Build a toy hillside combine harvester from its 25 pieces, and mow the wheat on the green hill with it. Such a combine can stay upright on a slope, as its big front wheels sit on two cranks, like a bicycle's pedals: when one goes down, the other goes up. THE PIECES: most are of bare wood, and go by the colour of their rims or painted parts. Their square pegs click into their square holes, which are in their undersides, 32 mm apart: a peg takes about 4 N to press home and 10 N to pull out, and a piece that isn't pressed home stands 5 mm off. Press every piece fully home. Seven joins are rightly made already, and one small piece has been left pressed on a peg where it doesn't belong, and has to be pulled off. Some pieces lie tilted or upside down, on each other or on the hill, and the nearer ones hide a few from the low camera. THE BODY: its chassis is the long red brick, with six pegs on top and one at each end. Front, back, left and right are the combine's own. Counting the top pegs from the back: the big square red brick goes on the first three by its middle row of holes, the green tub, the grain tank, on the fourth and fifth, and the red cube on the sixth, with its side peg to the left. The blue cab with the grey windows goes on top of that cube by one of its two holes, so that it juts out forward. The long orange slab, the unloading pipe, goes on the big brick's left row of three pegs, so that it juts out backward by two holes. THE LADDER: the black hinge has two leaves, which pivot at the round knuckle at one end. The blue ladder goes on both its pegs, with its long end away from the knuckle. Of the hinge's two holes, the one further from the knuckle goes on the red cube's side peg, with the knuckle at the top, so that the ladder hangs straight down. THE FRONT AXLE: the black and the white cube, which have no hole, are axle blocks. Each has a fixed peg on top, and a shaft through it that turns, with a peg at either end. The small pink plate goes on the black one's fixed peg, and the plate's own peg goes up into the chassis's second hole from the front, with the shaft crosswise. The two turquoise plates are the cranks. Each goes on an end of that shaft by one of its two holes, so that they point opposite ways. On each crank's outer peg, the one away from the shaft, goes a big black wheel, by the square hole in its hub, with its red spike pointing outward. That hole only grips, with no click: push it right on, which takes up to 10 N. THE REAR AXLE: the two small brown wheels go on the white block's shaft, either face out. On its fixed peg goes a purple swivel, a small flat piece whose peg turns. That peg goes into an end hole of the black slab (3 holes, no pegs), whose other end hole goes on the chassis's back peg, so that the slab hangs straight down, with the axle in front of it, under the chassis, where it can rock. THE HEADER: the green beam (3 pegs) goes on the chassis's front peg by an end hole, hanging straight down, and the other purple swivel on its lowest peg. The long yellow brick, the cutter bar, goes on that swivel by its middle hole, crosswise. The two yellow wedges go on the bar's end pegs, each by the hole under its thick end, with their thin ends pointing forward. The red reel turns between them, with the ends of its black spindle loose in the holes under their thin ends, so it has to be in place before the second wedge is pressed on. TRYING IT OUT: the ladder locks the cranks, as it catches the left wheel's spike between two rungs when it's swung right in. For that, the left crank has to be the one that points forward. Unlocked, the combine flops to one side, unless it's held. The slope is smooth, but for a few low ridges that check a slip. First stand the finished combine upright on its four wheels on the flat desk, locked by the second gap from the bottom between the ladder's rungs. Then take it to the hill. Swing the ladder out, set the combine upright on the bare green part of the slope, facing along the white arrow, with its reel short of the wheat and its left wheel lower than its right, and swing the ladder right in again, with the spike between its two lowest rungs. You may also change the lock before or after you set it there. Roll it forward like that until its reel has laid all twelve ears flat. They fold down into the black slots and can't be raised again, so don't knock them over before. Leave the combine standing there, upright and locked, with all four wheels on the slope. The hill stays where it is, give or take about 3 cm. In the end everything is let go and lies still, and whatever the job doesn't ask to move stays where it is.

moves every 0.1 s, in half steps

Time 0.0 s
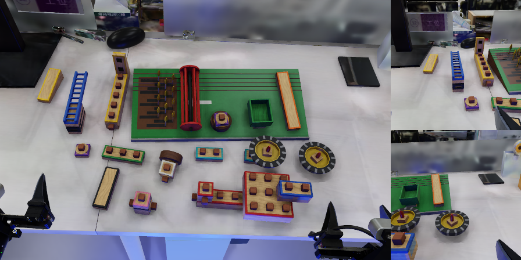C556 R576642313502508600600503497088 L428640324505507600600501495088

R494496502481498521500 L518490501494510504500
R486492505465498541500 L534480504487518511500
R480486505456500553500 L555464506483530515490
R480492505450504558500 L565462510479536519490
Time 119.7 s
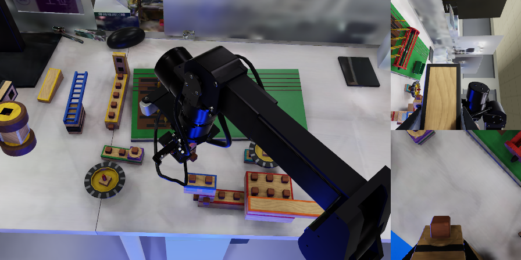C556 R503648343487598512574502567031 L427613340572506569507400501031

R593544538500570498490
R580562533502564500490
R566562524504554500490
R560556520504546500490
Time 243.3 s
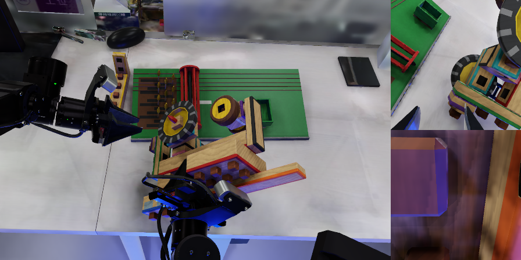C556 R505638330503497600566575501031 L477646353593536510524463410037

L470570470569524481500
R497494514498496504490 L473552462561520482500
R494490528497492508490 L477542459553516484500
R489482543491486519490 L488520477533510490500
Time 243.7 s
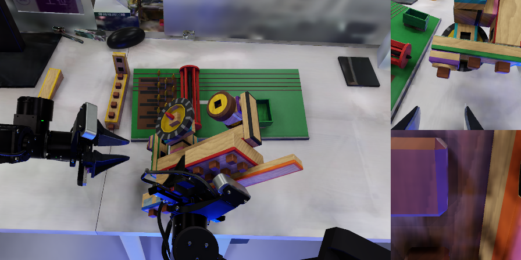C556 R503638333499499600565576501031 L472657346597524511512494401037

R490476553486486527490 L497504492516506495500
R498478556478486532490 L502498500506502496500
R510484557472486536490
R521488547465490541490
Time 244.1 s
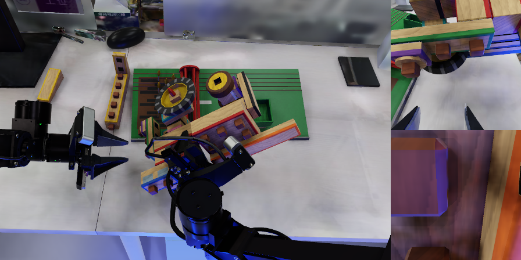C556 R504637345487515598551586494031 L472657346597522511512500401037

R533490540461494543490 L502500496
R542490527455502543490
R547488519453506543490
R547490507451512541490
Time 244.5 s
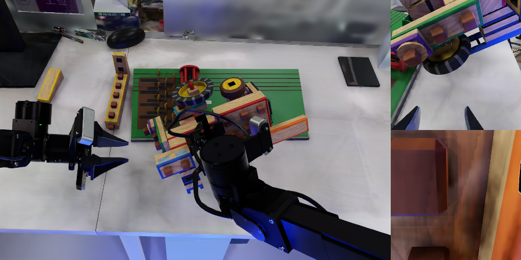C556 R511638349478542588530589464031 L472657346597521511511499401037

R546490501450516537490
R540490493448520528490
R536490492447520522490
R527490488449520514490
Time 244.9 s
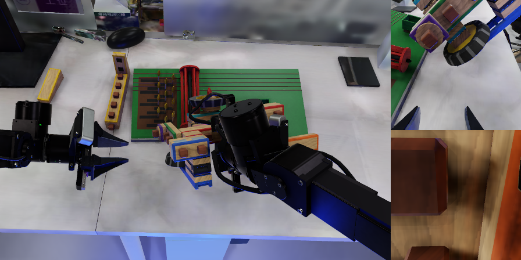C556 R516638347476568569511573432031 L472657346597521511511498401037

R523498484448520506490
R517506481448516496490
R513508479449512487490
R509512479448508479490
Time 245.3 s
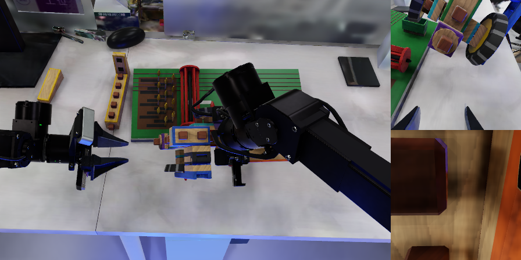C556 R516639344480588543508545411031 L472657346597521511511498401037

R506516476448506475490
R510524465448504472490
R515528457446502470490
R515540463452502471490
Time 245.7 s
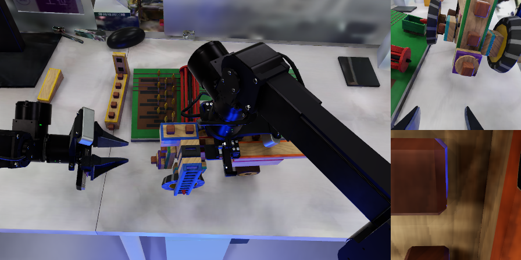C556 R514643342491599514512515402031 L472657346597521511511498401037

R514550471460502475490
R515546485475502480490
R514536493487502485490
R518514493495504488490
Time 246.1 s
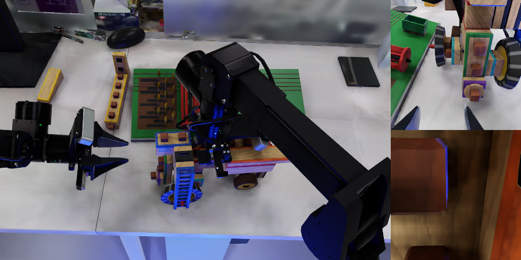C556 R512652342496600501513502401031 L472657346597521511511498401037

R519502491497504490490
R521498487495504488490
R523498484495502488490
R525496484495502488490
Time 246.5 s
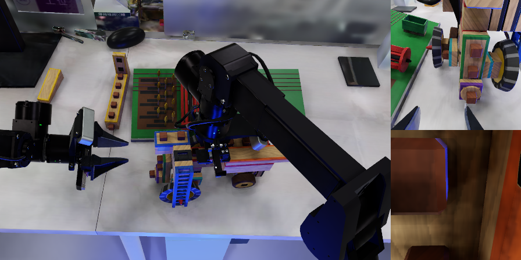C556 R512652342496600502513502401031 L472657346597521511511498401037

R525498484495504488490
R521496487495502490490
R513496491498502494490
R506496496
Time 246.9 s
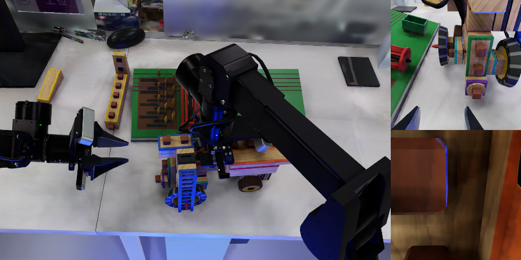C556 R514652341500600499512499401031 L472657346597521511511498401037

R504496500
hold
hold
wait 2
R496486498498504504490
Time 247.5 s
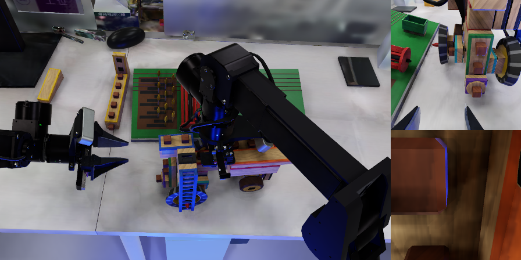C556 R515652340501600500512500401031 L472657346597521511511498401037

R490472497497506510490
R477464490490512523490
R467466482484518533490
R456458475477524546490
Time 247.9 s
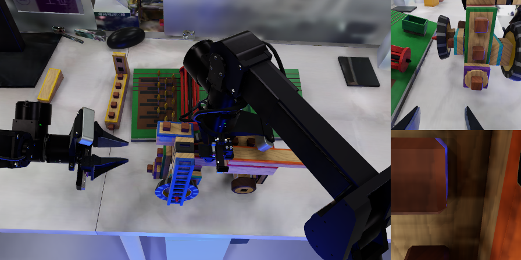C556 R511645339487599496503496400031 L472657346597521511511498401037

R448442473476526556490
R442420472472526564490
R436410470469526570490
R436394468463522575490
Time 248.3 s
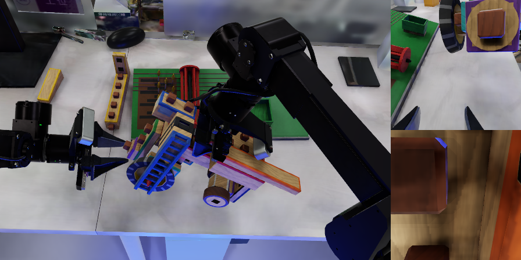C556 R505633335454588487488479403031 L472657346597521511511498401037

R438380466461520579490
R445368464459514579490 L500492500498496496500
R453360463461508581490 L502484502493490492500
R465364464463502575490 L504474504491486491500
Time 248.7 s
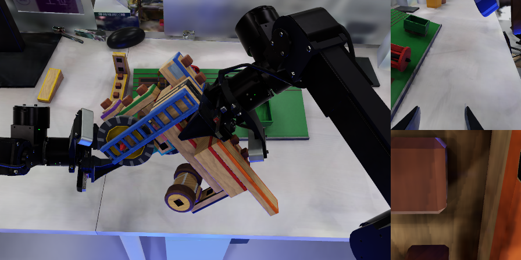C556 R499614331423561482487457411031 L472656345597518513514494401037

R476368466465498571490 L503466508493484490500
R484380465468494562490 L501464510491482489500
R490386467472490558490 L499464512491480487500
R492402468475488552490 L501456510489476485506
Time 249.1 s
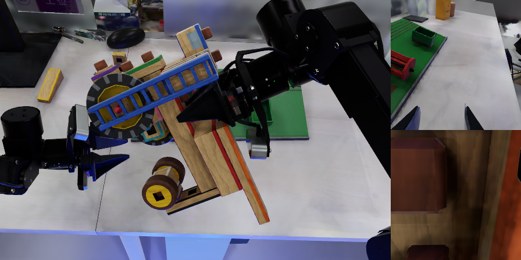C556 R499599328411539478495443418031 L473651345597511521522485404038

R496410472479488548490 L499446508489474481506
R494428476485488539490 L498430502486472475525
R493444482488488533490 L496418496482472467522
R491456485492488529490 L493400480479474459526
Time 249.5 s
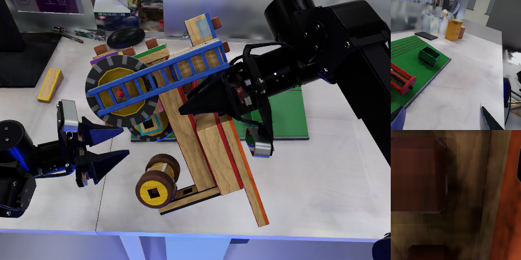C556 R499594327408532476500440420031 L473639342594499533531470410066

R491458485492488529490 L490388471477476451516
R491458485492488529490 L489386459479484451508
R491458485492488529490 L487392453479490451500
R493458484492490525490 L489406451481496455500
